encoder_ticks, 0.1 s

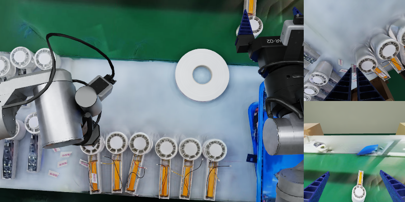R joints -10 -9 -4 -117 -18 45 -95, 536 -221 223, 96 14 -25, 14 -99 -3, 103. L joints -52 58 -57 -122 65 91 52, 274 174 96, 1 0 -100, -58 -82 -1, 12. Camera 193 4 1005, 17 1 -99, 7 -100 0
1931,1945,1998,716,1846,2557,966,103,1456,2703,1401,658,2790,3085,2642,12

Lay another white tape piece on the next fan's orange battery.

1931,1945,1998,716,1846,2557,966,103,1480,2624,1385,562,2741,3156,2348,6
